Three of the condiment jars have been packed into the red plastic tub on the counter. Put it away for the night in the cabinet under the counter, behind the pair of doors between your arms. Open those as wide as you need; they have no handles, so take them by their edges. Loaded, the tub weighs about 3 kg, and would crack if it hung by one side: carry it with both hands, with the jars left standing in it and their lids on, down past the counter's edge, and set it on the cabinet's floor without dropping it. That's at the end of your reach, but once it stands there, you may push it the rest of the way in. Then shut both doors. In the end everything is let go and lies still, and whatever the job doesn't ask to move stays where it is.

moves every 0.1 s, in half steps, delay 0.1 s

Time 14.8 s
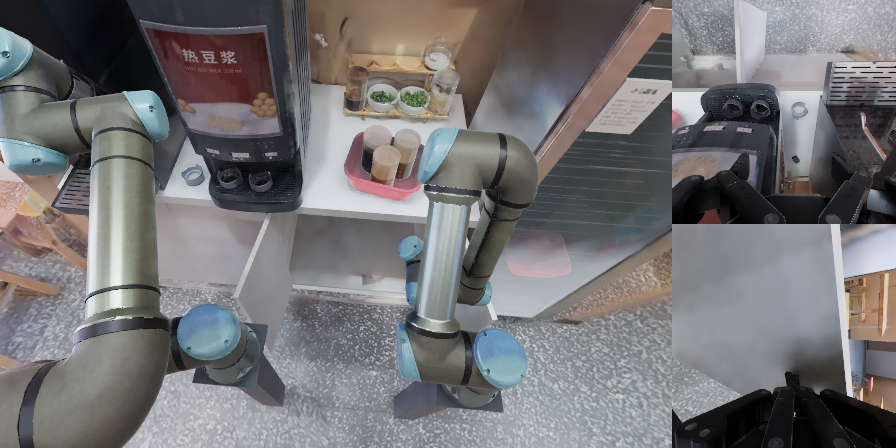C557 R615781363574564480562423484000 L390648411507588547401502511088

hold
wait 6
R490494505502494501500
R479486511502488504500
R456470523501472508500 L503500500
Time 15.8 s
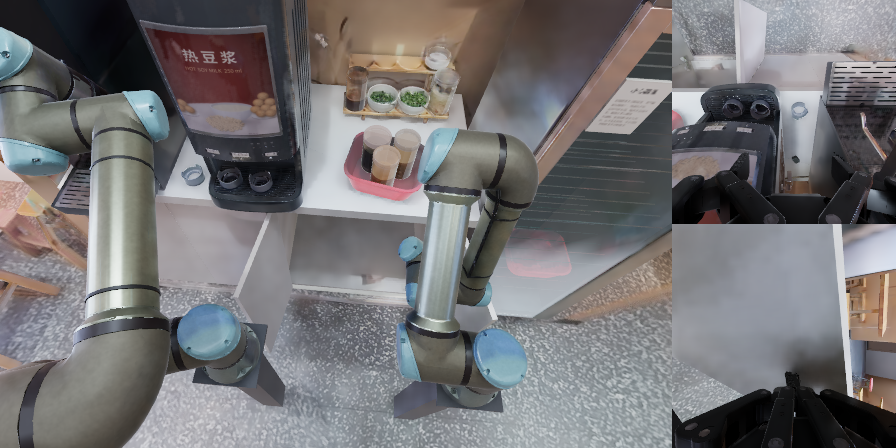C557 R614781363574564482563423485000 L390648411507588547401502511088

R440460532501462511500 L507502498
R429448539498448511500 L528508495500500500495
R428444543496444510500 L545512494500500500495
R444442539489440504514 L576520492500498500491
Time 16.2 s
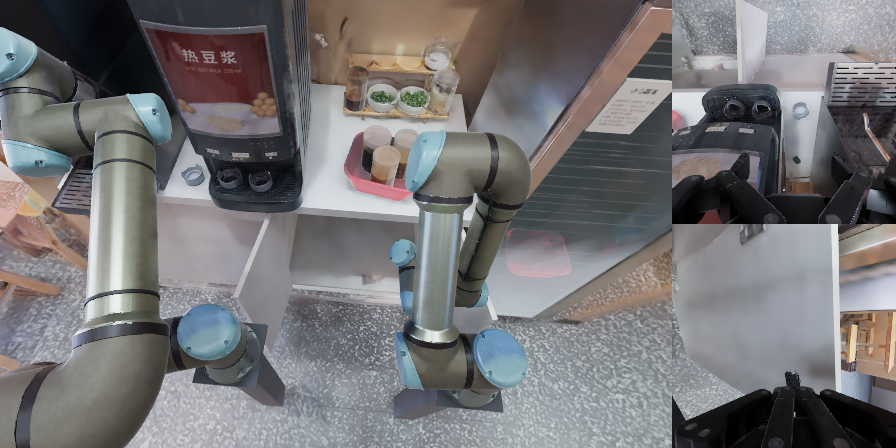C557 R604773368572569499569428502000 L393648410507588547401502511085

R458446535486442498500 L594524490500498500495
R478450528480444493505 L613528487499498502490
R483450528480444490493 L614528486500498503494
R489452525478444489500 L617530486500498503489
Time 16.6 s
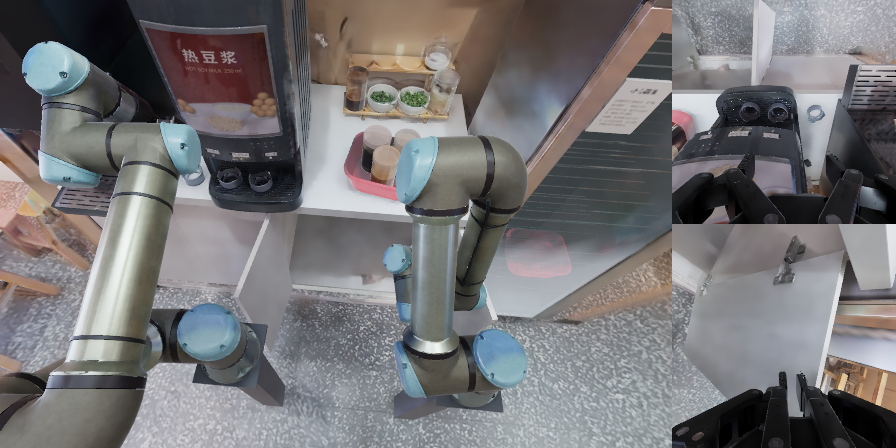C557 R597764374570569519562429533010 L410653409506588547401501510075

R489454525479444487500 L618532484500498500495
R490454523477446487505 L617530486500500500490
R489452525478446486505 L617532486500500500495
R489452525478444489507 L616532490499500502491
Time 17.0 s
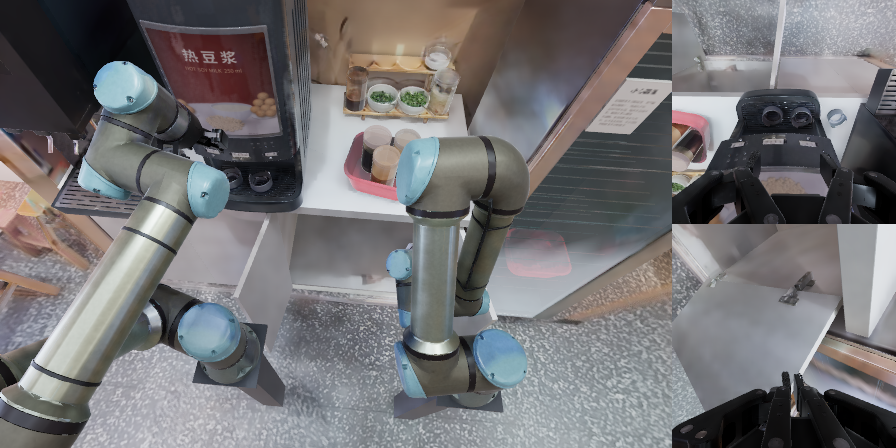C557 R596755378566567533539431561009 L431658406505588547400501509064

R489454525478444489500 L617536491
R490454523478444489500 L616538498499504502491
R489452525479446487500 L616542501500508500495
R490452523479444487505 L614542507500510500491
